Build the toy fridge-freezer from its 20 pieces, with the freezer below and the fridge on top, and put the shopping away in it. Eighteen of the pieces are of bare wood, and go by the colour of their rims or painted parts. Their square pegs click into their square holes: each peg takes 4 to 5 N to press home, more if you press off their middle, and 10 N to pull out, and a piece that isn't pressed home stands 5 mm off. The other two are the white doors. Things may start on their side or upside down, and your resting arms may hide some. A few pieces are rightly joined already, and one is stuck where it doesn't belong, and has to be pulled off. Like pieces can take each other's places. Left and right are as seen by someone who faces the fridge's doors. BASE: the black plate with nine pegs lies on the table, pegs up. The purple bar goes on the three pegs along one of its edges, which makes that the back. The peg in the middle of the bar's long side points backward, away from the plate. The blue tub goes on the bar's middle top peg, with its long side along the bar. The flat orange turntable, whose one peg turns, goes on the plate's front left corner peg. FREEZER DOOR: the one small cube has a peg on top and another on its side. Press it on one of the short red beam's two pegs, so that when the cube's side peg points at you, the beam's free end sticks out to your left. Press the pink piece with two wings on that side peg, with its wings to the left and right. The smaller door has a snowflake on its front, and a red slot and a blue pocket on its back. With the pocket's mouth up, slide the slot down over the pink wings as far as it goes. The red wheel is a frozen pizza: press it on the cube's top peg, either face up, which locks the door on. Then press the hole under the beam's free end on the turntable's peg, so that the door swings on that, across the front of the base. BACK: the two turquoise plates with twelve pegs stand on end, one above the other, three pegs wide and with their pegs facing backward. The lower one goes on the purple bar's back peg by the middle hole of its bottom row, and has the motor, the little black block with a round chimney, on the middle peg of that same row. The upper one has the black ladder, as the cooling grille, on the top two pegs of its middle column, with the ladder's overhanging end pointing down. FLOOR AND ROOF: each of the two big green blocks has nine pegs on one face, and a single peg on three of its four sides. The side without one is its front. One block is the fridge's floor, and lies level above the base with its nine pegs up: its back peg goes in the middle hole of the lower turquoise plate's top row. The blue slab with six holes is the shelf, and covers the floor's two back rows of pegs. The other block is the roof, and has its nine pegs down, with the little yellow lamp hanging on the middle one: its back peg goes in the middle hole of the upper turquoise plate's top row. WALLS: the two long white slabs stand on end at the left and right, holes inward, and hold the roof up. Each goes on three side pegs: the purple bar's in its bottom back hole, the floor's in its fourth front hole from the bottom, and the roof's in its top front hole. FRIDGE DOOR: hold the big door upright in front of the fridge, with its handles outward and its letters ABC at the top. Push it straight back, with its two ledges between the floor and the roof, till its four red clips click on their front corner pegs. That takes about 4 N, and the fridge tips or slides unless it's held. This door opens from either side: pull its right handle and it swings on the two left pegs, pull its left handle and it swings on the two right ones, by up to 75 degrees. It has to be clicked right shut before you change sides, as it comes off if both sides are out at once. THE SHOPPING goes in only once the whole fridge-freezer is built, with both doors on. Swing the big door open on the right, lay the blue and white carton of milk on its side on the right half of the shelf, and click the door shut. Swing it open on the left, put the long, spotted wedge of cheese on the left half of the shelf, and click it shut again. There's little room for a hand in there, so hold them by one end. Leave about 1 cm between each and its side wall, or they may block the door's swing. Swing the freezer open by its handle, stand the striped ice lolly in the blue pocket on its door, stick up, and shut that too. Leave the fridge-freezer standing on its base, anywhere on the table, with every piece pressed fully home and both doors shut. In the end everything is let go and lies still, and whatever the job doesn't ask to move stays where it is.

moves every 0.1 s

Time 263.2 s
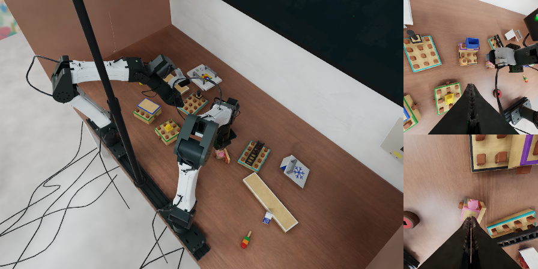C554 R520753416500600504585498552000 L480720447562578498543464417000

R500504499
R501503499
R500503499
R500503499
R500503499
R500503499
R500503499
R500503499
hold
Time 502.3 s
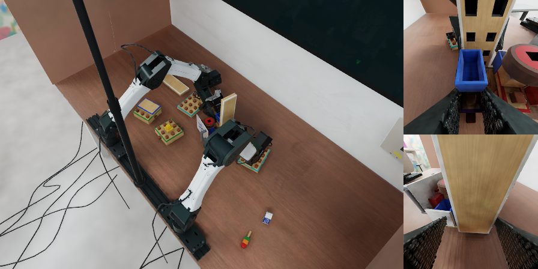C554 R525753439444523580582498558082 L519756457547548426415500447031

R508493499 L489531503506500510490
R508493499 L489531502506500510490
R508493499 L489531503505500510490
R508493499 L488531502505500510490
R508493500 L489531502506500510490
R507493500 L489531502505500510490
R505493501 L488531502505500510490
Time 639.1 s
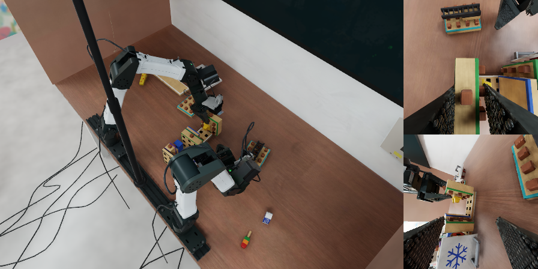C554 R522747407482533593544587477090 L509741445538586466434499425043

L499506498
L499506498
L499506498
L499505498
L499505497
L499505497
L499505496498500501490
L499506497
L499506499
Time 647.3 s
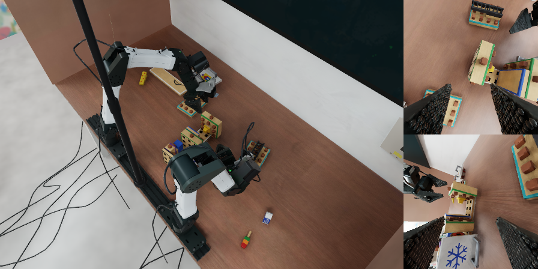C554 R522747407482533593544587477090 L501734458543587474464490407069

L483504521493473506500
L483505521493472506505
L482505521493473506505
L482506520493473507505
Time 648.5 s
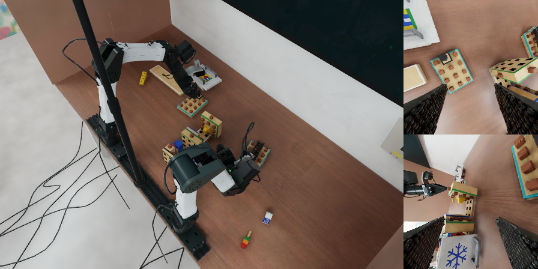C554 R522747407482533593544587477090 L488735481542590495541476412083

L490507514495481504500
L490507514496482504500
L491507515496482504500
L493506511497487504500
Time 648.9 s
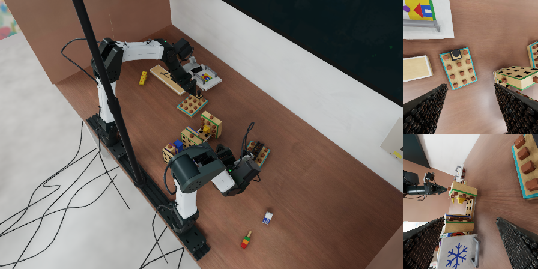C554 R522747407482533593544587477090 L485735485541591498554474420083

L495506509497488503500
L495507508497489503500
L494509509496489504500
L494509509496489504500
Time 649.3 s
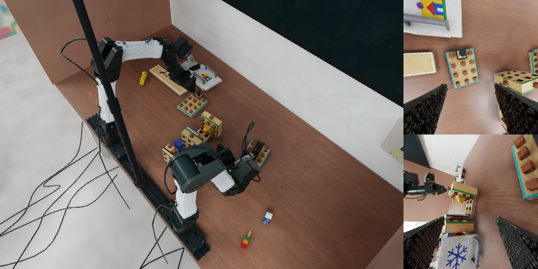C554 R522747407482533593544587477090 L484735488540592500561474425083

L495510510497489504500
L495511509497489504500
L496510506497492504500
L497510504497494503500
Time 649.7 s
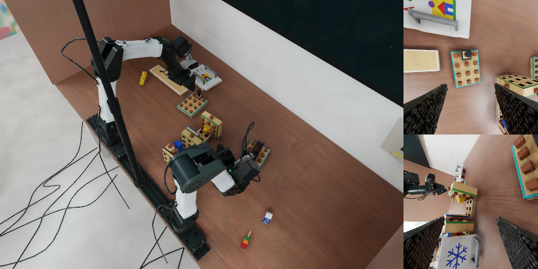C554 R522747407482533593544587477090 L483735490539592502567474430083

L498509502498496503500
L499509501498497503500
L499509501498497503500
L499509501498497502500
L499510501498497502500
L499510500498497503500
L499510500498497503500
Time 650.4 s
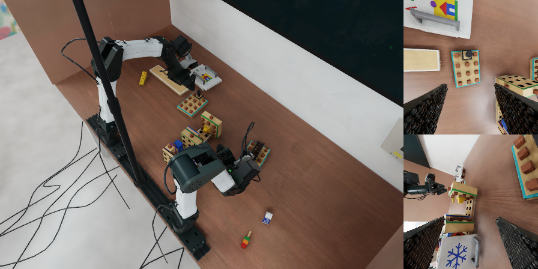C554 R522747407482533593544587477090 L483735490539592502568474431083

L499510501498498503500
L499510501498498502500
L499510500498498502500
L499510500498498502500
L499510500498498502500
L499510500498498502500
L499510500498498502500
L499510500498498502500
L499509500498498502500
L499507500
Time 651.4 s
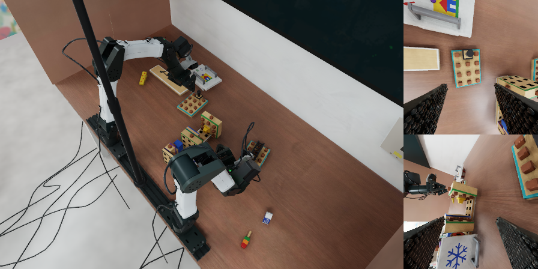C554 R522747407482533593544587477090 L483736490538593502569473432083

L499504500
L499503500
L499503500
L499503500
L499503500
L499503500
L494504508498492502500
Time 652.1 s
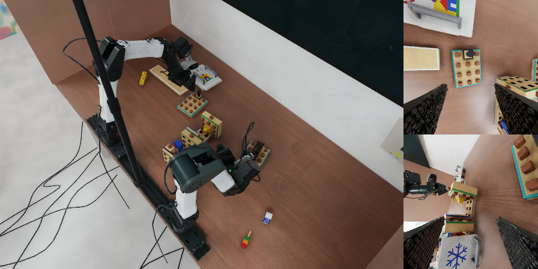C554 R522747407482533593544587477090 L482737490537593502570473434083

L489505515497485504500
L486505522496479505500
L486503524496476504500
L488500526496475504500
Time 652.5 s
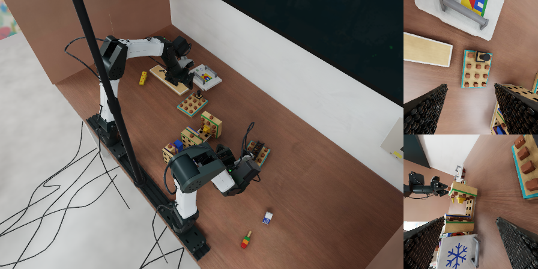C554 R522747407482533593544587477090 L478740497532595504583475450083

L487499525496475504500
L488500525496475504500
L487500525496475504500
L487501525497474504500
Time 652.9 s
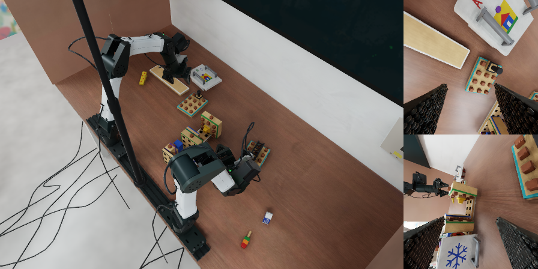C554 R522747407482533593544587477090 L474742504526596506594477474083

L486501525497474504500
L486501525496474504500
L486502525496474504500
L486502525497474504500
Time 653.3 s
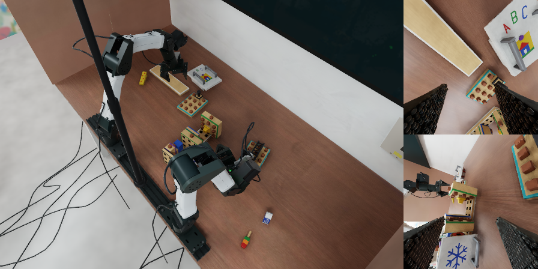C554 R522747407482533593544587477090 L470743511520598507598480498083

L486502524497475504500
L487502525497475504500
L486503525497474505500
L486504525496474505500
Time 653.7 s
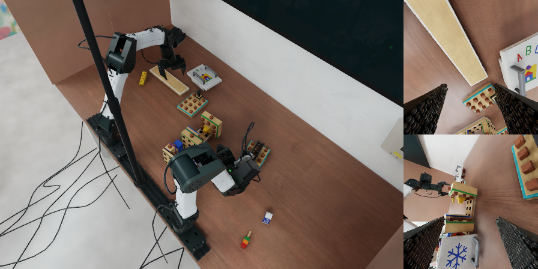C554 R522747407482533593544587477090 L465746520512599507595486527083

L486504525497474505500
L486504525497474504500
L485504524497474504500
L486506523497476504500
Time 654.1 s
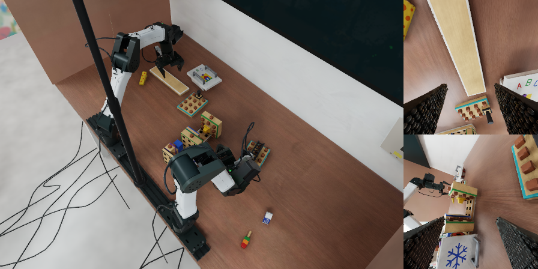C554 R522747407482533593544587477090 L461748527507600504587492548083

L488506520498478504500
L490506516498482504500
L494502510499488503500
L496503506500492502500
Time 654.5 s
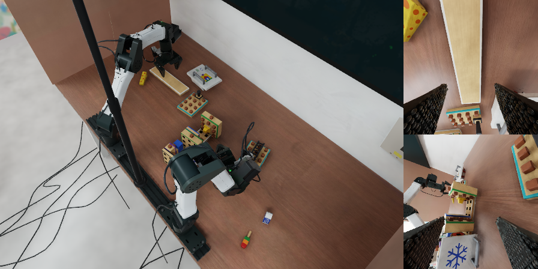C554 R522747407482533593544587477090 L458751533503600502576497565083

L497504503500495501500
L497506502500496501500
L496509502500497502500
L496512501499497502500
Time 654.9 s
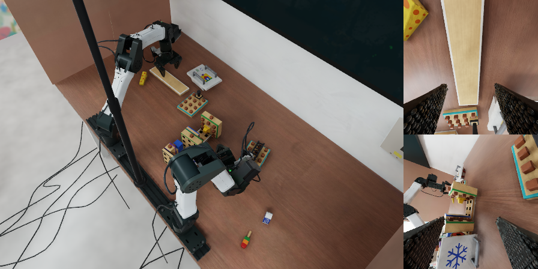C554 R522747407482533593544587477090 L458751534503600503573496568083

L495514499498497503500
L495513498498498503500
L496509498498499502500
L496506497
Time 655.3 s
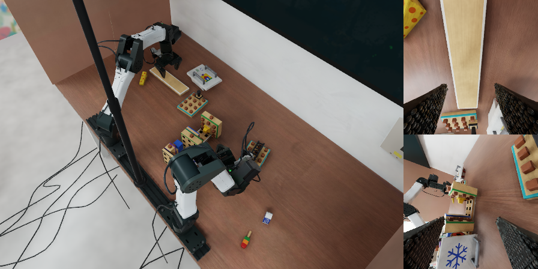C554 R522747407482533593544587477090 L458754535502600503572497569083

L496506497
L496506497
L497505497
L497505497
L497505497
L497505497
L497505497
L497505497
L497505497
L497504497
L498502498
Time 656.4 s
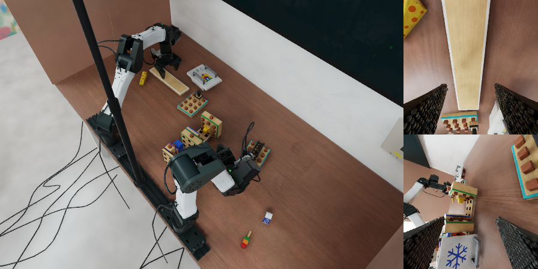C554 R522747407482533593544587477090 L457755534502600502572498569083

L498501499
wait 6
L498504498501500500500
L497506498502500499500
L498509498
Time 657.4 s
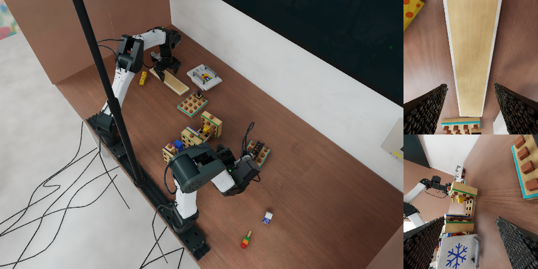C554 R522747407482533593544587477090 L456760533500600500572500570083

L500503502503500499500
L502498503503500499500
L503495505503500498500
L503498504
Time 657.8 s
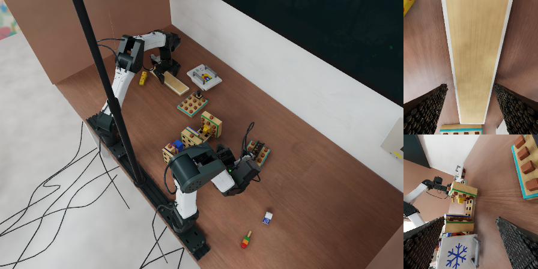C554 R522747407482533593544587477090 L455763533500600500572500570083

L503500503
L502501503
L502501502
L503502503
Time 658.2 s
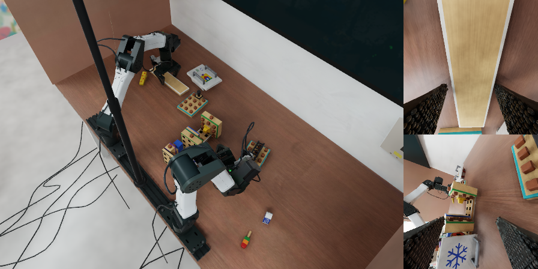C554 R522747407482533593544587477090 L456764533500600501572499570083

L502502502
L502502502
L502500501
L502499502
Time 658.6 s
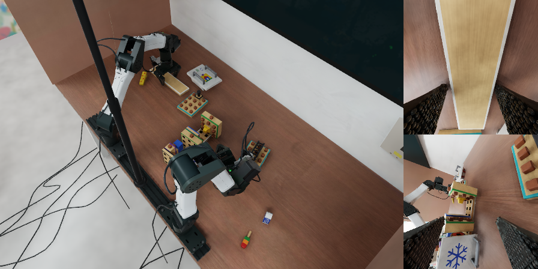C554 R522747407482533593544587477090 L456765533501600501572499570083

L502499502
L502499502
L502499502
L502499502
L502499502
L502499501
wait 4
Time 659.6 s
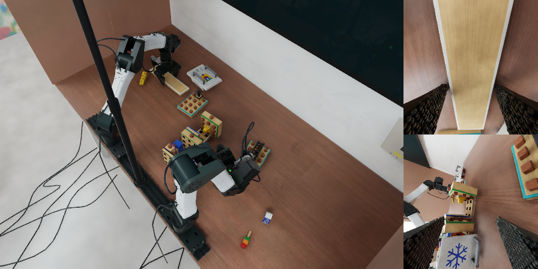C554 R522747407482533593544587477090 L456765533501600502572498570083

L501499500500500500460
L501499500500500500460
L501500500500500500460
L501499500500500500460
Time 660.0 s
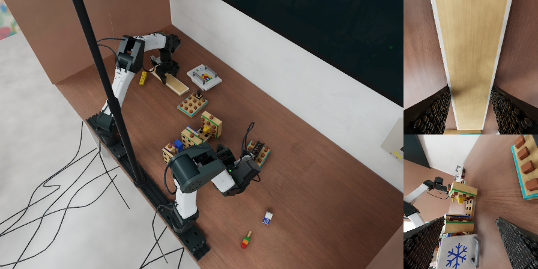C554 R522747407482533593544587477090 L456765533501600502572498570063

L501499500500500500460
hold
R499496501500497497500 L503492501501501499490
R498492503500494494500 L504484502
R500486507502491488500 L505477503503501499490
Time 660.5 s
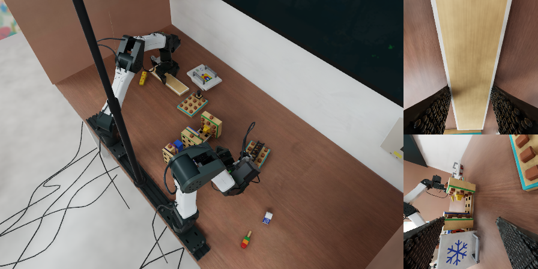C554 R521749406479536591541588475090 L456765533501600501572499570063

R504477511505488482500 L508470506504501498490
R500477511506484479500 L509465497504504498490
R495480511507480477500 L510460489503507498490
R493481510509480477500 L512457476503511498490
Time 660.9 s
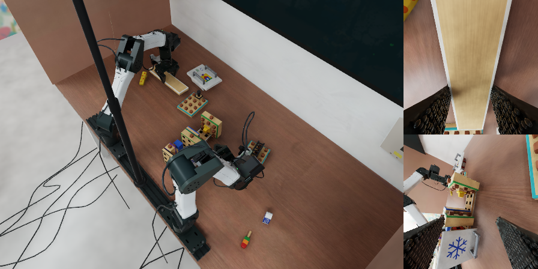C554 R520746407471539587552583480090 L455761531499600499573501569063

R494482509510481477500 L517453467504516497490
R494485508509482480500 L521454462505519497490
R496488508508486484500 L517463474504515497490
R497488508509486484500 L514468473503516498490
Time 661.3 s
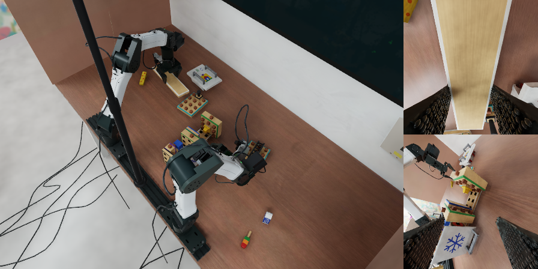C554 R518743408464540585565576492090 L460753522500600500581500559063

R494488507508485486500 L513470468503517498490
R492487507509484486500 L515467461503519498490
R493486508511483485500 L518462459504521497490
R492486507512483485500 L518463459504521496490
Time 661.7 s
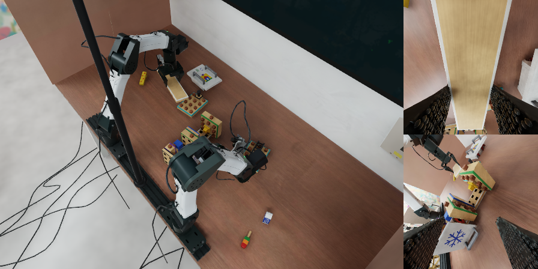C554 R515741408456540580571570504090 L463748509500600500590501543063

R492486507513483485500 L515466459503520497490
R492485507514483485500 L514469458503520497490
R492485507514483485500 L514470457502520497490
R492485507515483486500 L514470457502520497490
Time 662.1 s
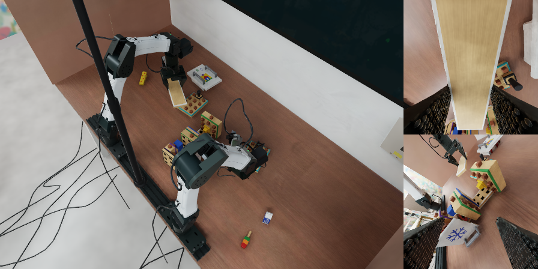C554 R511739408447539575575563520090 L467743496500600500597500526063

R492485507515484486500 L514471457502520497490
R492486507516484486500 L513472456502520497490
R492486507516485487500 L512473457502520497490
R492487507517485488500 L512473456502520496490
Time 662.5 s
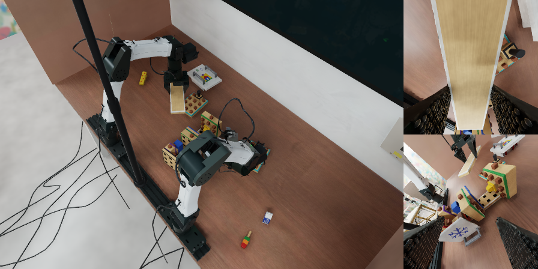C554 R508736409439537571576554537090 L472738483500600500600500507063

R492487507518485489500 L512474456502520496490
R492488507518486489500 L511475456501520497490
R496490507515490490500 L512474457501520497490
R499491506512494492500 L513474457501519496490
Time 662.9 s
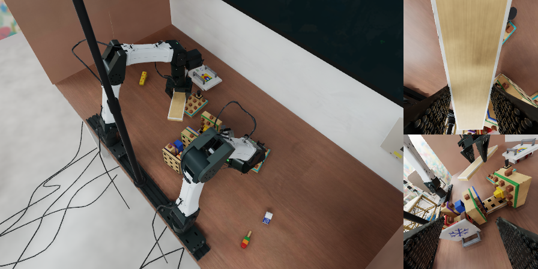C554 R505734409434534567574545550090 L475734471499600500600501490063

R500493506508496495500 L514472459502519494490
R500493505505497498500 L515471458502519494490
R500494505504498499500 L514471457502519494490
R500494505504499499500 L515472459502519493490
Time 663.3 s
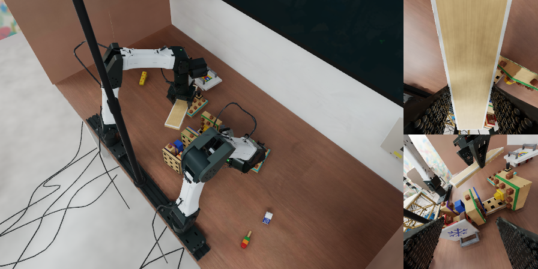C554 R505734409433533567574540554090 L479731456498600500595502469063

R500495505503499499500 L516472459501519493490
R500495505503499499500 L516473458501520494490
R500495505503499499500 L515475459500519494490
R500495505503499499500 L515478459500518495490
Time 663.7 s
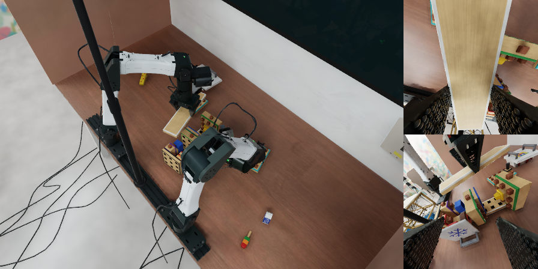C554 R505734409433533567574540554090 L483727443500600500588500452063

R500495505503499500500 L513481463500517496490
R500495505503499500500 L512484466500516496490
R501495504503499499500 L510488471499513497490
R501496504 L507490480499510498490
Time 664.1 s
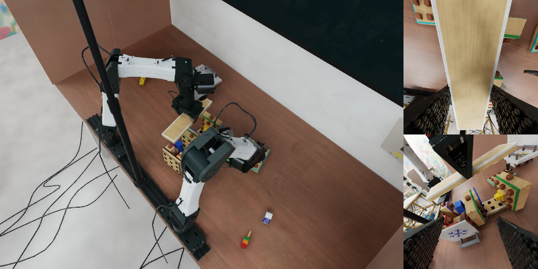C554 R505733409433533567574540554090 L486725434501600500581499441063

R500496503 L506495485499507498490
R499497503502499500500 L504499488499506498490
R499497503 L503501488500505498490
R499498502 L502503488499505499490
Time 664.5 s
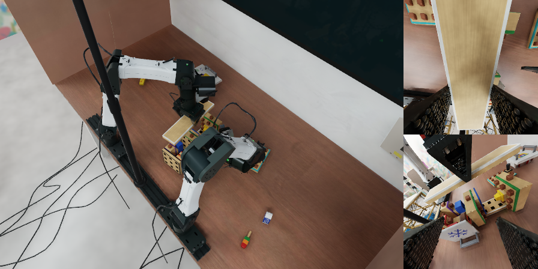C554 R505733409433533567574540554090 L487726431502600500579499438063

R498498502 L500506489499505500490
R498498501501499501500 L500507490499504501490
R498499501 L499507489499505501490
R498499501 L499505489499504500490
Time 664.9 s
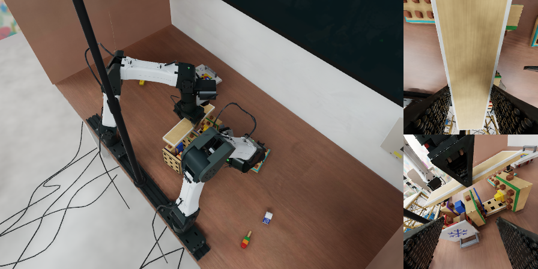C554 R505733409433532567574540555090 L487728430501600500578499437063

R498499501 L499502491499504500490
R498498501 L499500493499503500490
R498498501 L499499493500503500490
R498499501 L499498493500503499490
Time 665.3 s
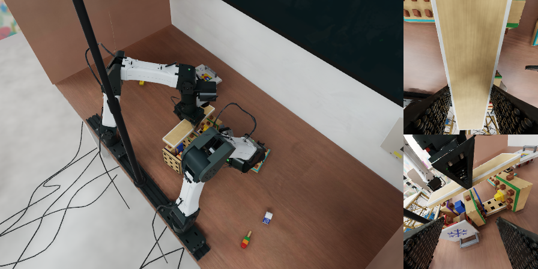C554 R505733409433532567574539555090 L487729430501600500577500437063

R498499501 L499498493499503499490
R498498501 L499498494499503499490
R498498501 L499498494499503499490
R498499501 L499498494
R498499501 L499497494
R498498501 L499497494
R498498501 L499497495
R498498501 L499497495
R498499501 L499497495
R498498501 L499497494
R498498501 L499497494
R498499501 L499497495
R498498501 L499497495
R498498501 L499497495
R498498501 L499497495
R498499501 L499497495
R498499501 L499497496
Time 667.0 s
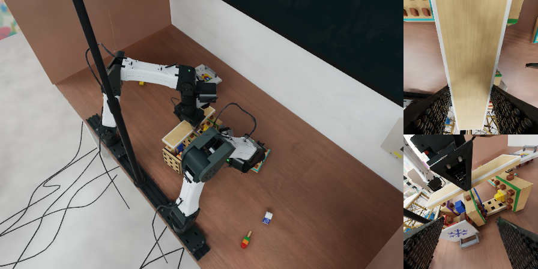C554 R505733409433532567574540555090 L487729428500600500576500435063

R498499501 L500497498
R498498501 L500497499
R498498501 L500496499
R498498501 L500496500
R498499501 L500496500
R498498501 L500496500
L500496500
L500496500
L500496500
L500496500
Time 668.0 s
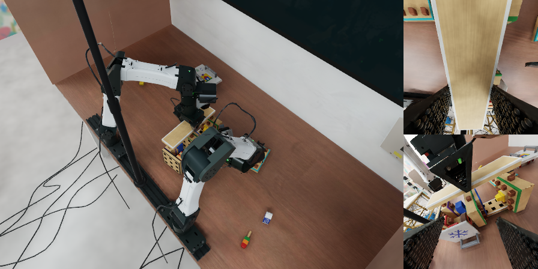C554 R505733410432532567573540555090 L487729428500600500576500435063

L500496500
L500497500
L500497500
hold
